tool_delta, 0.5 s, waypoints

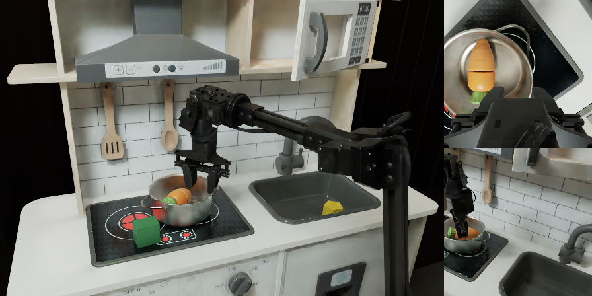R -27 308 588, 0 99 13, 94 5 -33, 28. Camera 391, 1 38 92, 100 -3 0

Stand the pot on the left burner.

R506512505493486505499
